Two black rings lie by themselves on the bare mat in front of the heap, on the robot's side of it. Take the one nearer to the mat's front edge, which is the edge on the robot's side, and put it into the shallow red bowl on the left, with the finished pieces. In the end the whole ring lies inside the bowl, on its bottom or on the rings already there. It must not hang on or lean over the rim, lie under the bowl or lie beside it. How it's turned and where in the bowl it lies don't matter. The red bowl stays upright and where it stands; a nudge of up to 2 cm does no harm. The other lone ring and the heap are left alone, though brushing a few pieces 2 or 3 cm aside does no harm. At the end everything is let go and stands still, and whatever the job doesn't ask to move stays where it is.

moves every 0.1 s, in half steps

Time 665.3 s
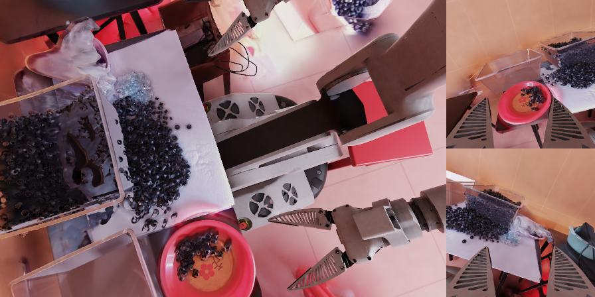C580 R487649345411536471459466585119e647611359 L531649220412537469479528594119e677612290

L492504512503512499491
L483508526503524497491
L472508533503532497487e508544408
L468510538505536497492e502550387
L466512544504538495488
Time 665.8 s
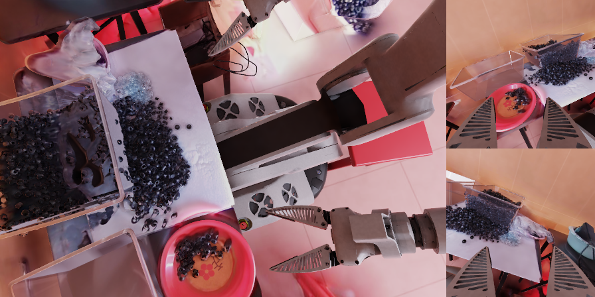C580 R487649345411536471459466585119e647611359 L526652227409541493503525597098e677620274

L467510542504538493492
L465508541503538492488
L464508538503536492492
L463508540503536492488
L463508540501536490492
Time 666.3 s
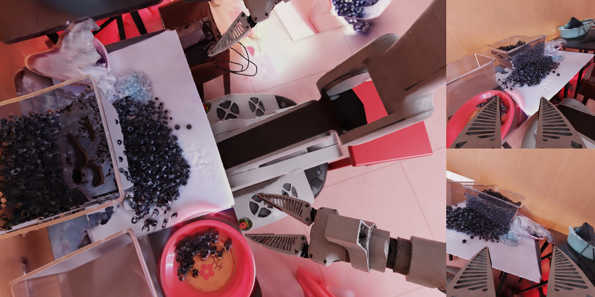C580 R487649345411536471459466585119e647611359 L518655238416548524537519591076e666631248

L464510538499536489488
L464510538498536489491e432490363
L463510542496534488487e425472359
L464516538492534485492
L462514538492534485488
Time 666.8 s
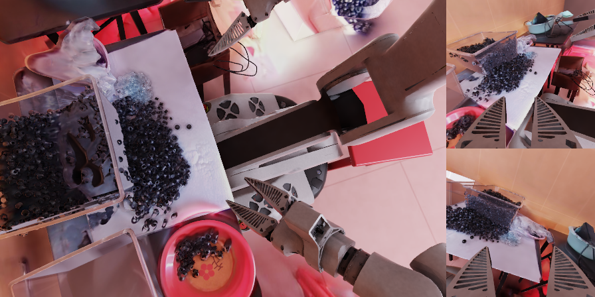C580 R487649345411536471459466585119e647611359 L510660251434558548566514574053e646628217

L460510537492532487492
L457508538490532486488e383432395
L454508537486530485492e373416400
L450512523480528485488
L444502528481528487492
